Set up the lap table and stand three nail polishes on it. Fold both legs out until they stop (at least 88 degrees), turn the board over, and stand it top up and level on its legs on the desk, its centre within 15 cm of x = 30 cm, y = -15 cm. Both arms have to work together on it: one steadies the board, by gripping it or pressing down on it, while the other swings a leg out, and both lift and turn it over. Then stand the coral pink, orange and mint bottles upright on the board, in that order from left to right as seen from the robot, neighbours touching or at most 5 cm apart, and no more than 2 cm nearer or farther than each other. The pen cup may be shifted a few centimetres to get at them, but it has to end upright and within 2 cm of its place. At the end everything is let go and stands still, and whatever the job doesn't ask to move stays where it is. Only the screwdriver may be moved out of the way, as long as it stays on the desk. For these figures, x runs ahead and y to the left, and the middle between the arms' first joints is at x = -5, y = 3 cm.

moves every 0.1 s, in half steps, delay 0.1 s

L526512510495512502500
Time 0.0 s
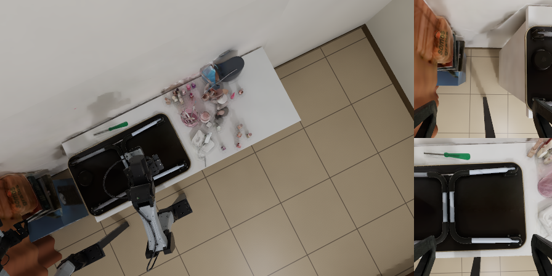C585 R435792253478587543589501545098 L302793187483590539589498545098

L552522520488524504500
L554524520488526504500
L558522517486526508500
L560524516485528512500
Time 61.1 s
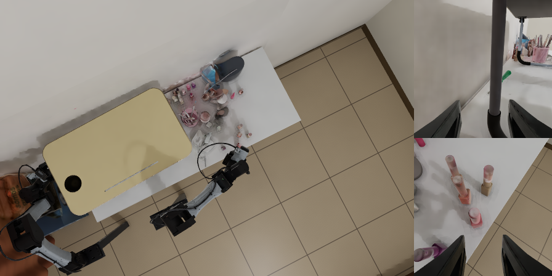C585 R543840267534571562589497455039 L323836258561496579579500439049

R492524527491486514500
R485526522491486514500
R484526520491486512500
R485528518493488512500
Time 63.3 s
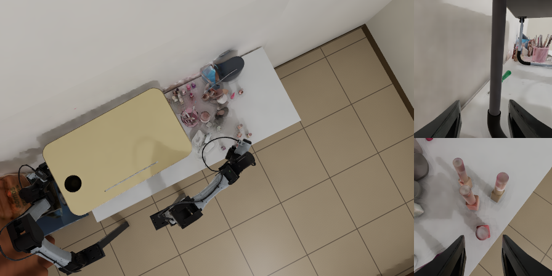C585 R541840272523576561593501463039 L323836258561496579579500439049

R457436448517508483500
R457446448517508483500
R460444453520512482500
R463444456524514481500
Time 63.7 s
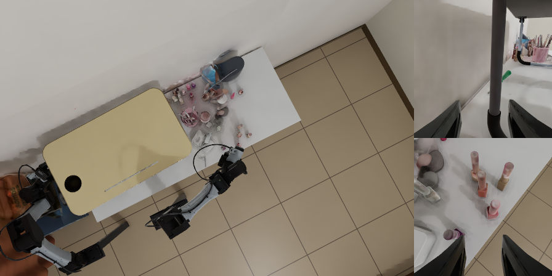C585 R533833264528571564593498462039 L323836258561496579579500439049

R459456455523516485500
R456472452519518488500
R456484452516518491500
R447500446511518493500
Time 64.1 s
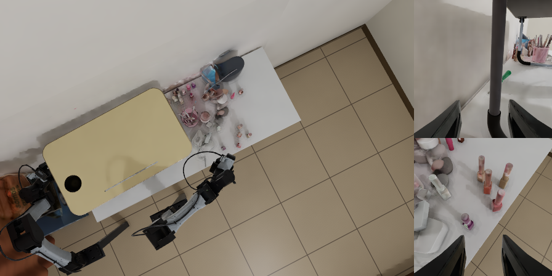C585 R523830257534565568591497458039 L323836258561496579579500439049

R464500454508518495500
R463500456508520495500
R457502454511522493500
R447508446511524493500
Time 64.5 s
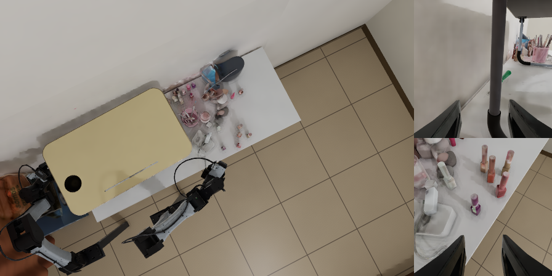C585 R514832250538563568588498453039 L323836258561496579579500439049

R453512438514538490500
R464514431517550489500
R465520446519552488504
R464516465522548487500
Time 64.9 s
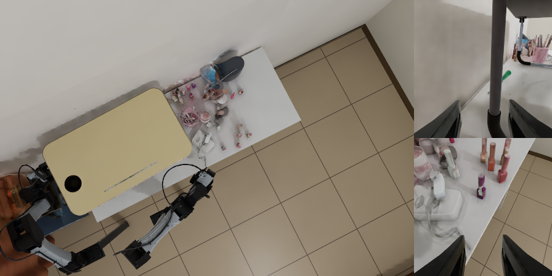C585 R502836242549557566582497442039 L323836258561496579579500439049

R470514484520544486505
R478510492522544487500
R485498494524548488500
R488490493528548487500
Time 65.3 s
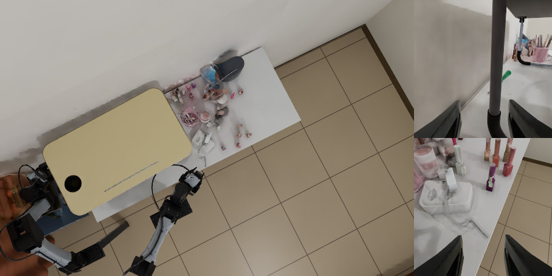C585 R491840244555551566578497437043 L323836258561496579579500439049

R485472501539548487500
R482466504546546485500
R473474509542536486500
R467484513537526486500
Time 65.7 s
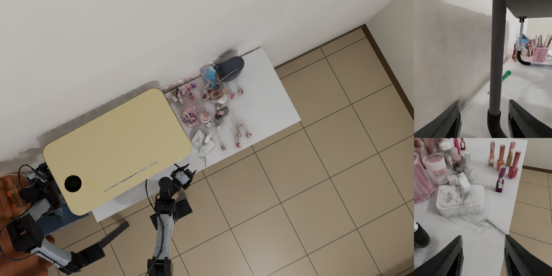C585 R481839248562541567573499432043 L323836258561496579579500439049

R472488511532522488500
R470490517528514487500
R469488520525510486500
R482484515524508488500
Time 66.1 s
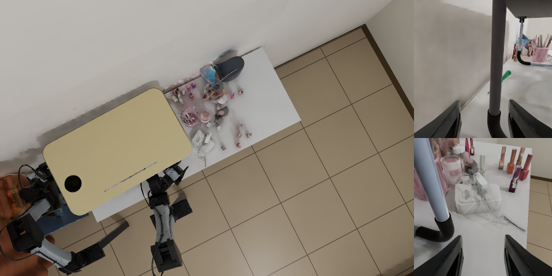C585 R472843253563535569575495434043 L323836258561496579579500439049

R495476513526510488500 L507498505
R503470514528512489500 L514496507500504500500
R506470517526512488500 L518494509499506502500
R506468519526510488500 L523492513499508502500
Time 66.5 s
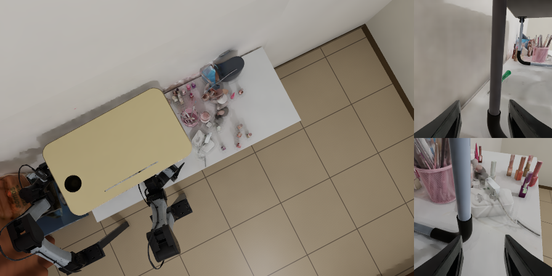C585 R468843257564527572576495435043 L324836258562496579579499438049

R508462518528510489500 L522488515501510503500
R510462514527510491500 L520484514503508503500
R512462509526510493500 L515484512505506504500
R515466501523510496500 L510490508503504503500
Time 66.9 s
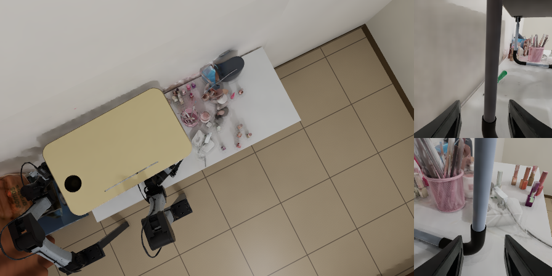C585 R467841262564519574576496435043 L327836259565497576576499435049

R513470499520510497500 L509488510505504504500
R513474499518510496500 L511486511504504506500
R513478499517510496500 L513486511504506506500
R513478500517510496500 L514488509503506503500
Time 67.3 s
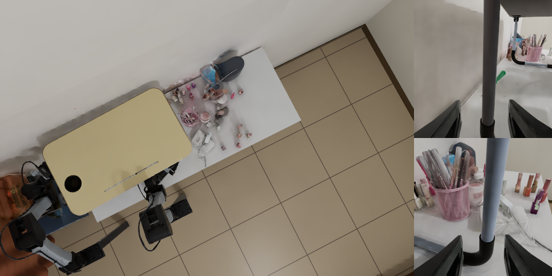C585 R466840265564514576577498436043 L328836260566498575575499434049

R514476497516510497500 L510484508505504504500
R515476493515510499500 L506486507505502504500
R517476489513510500500 L504486506
R516482487510510502500 L502486505
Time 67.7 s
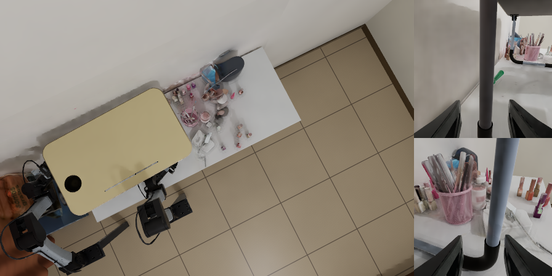C585 R465838266563510577577499436043 L329836260567498574574499433049

R516488487508510501500 L502486505
R516488487508510501500 L502484505
R516490487506510500500 L502486505
R513496488503508499500 L503488503
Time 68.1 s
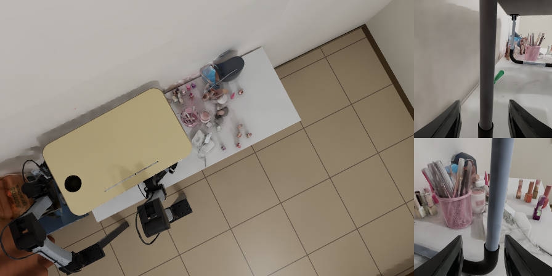C585 R466837265565508575575501434043 L330835261567498574574500433049

R509500493 L501490503
R504500495 L500492500
L500492500
L500494500
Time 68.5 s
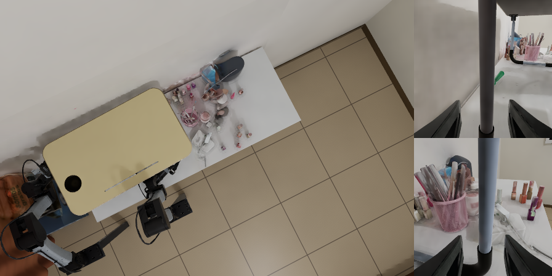C585 R468836264567507573574501432043 L330835261567498574574501433049

L500494500
L500494500
L500494500
L500494500
L500496500
hold
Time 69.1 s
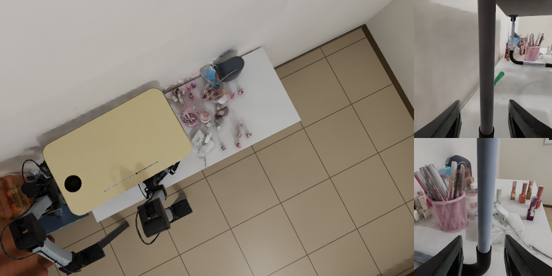C585 R468836264567507573574501432043 L330834261567498574574502433049

hold
hold
R510502514 L510500512
R522504527 L521498525
R530504539 L532498535
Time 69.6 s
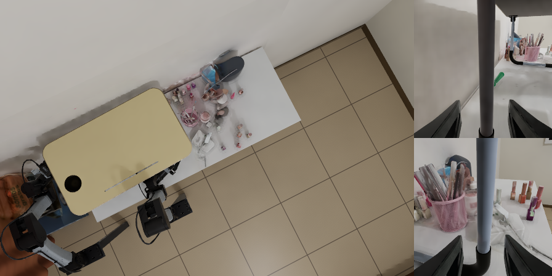C585 R470837264568508572573500431043 L331833262568497573573502432049

R527502548 L533502542
R517494547505492504500 L523510536
R510494542506492502500 L512518532494494498500
R501492530506492502500 L499526521493494497500
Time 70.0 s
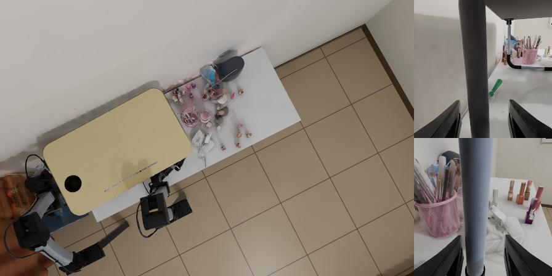C585 R475838269569509572572500431043 L338830267570496571572505430049

R496496522504492501500 L493530514493494497500
R494494517506494502460 L490532509493494497460
R495492513506496502460 L493532508493494497460
R496492511506498502476 L493532506493494497469
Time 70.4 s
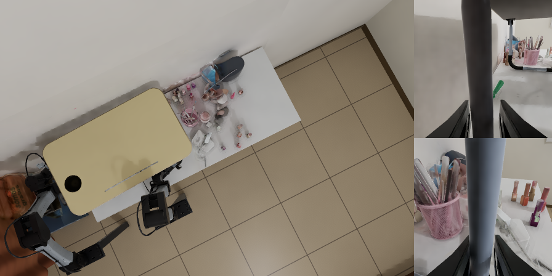C585 R475838271567509574574502433016 L338829268569497572572503431016

R499494508501500498485 L494530504496496499485
R499494508500498496485 L494530504496496500485
R499494508500498496485 L494530504497496501485
R501474509 L494508504
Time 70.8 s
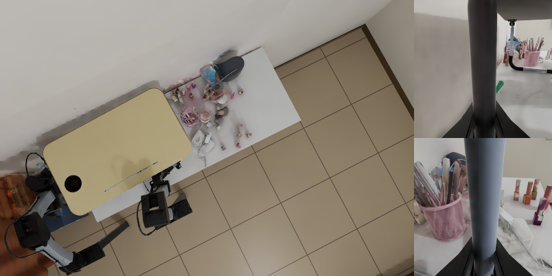C585 R475838271567509574574503433015 L338829268569497572573502431015

R504454508 L492488504
R509436510500500494490 L491470501
R518422509503500493490 L489448496
R524426511509502493490 L490440492505498504490
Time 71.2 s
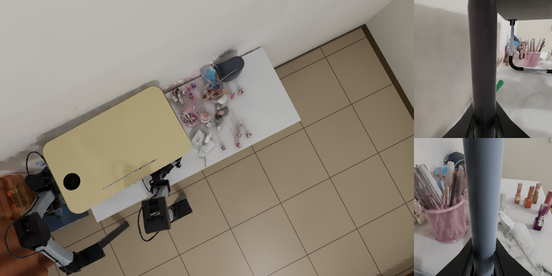C585 R475835272566511574575497434015 L338831269568499573573495432015

R527428512515502495490 L489428489512500509490
R526438512520504499490 L483426487517500511490
R526444510522504499490 L480424486522500510490
R523454506523506502490 L480428486524498511490
